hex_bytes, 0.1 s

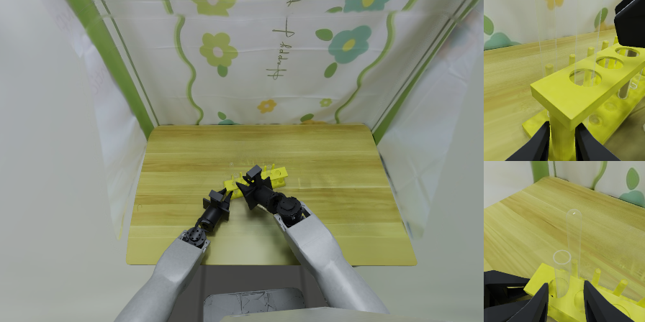R -1 737 339, -64 41 64, 73 7 68, 29. L -51 815 337, 46 20 86, 88 0 -47, 21. Base. Head -5 60. Camera 866, 0 87 50, 100 0 0

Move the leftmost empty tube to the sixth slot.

8328008227FF80F7FFA85800800800800800800DA2800800800800800
